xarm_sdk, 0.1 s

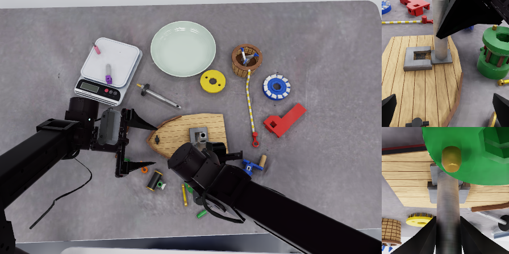R 325 -16 79, 64 6 -77, -10 100 0, 22. L 322 112 78, -1 -91 -42, -100 1 1, 88. Camera 148 13 748, 32 0 -95, 0 -100 0
right.set_servo_cartesian([325.0, -15.7, 78.6, -179.9, 39.9, -174.3])
right.set_gripper_position(212)
left.set_servo_cartesian([322.4, 111.5, 78.3, 178.6, -64.9, -89.1])
left.set_gripper_position(850)

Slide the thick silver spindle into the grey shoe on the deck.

right.set_servo_cartesian([330.8, -13.2, 78.4, -180.2, 40.1, -174.4])
right.set_gripper_position(0)
left.set_servo_cartesian([322.5, 111.7, 78.3, 178.7, -64.8, -89.2])
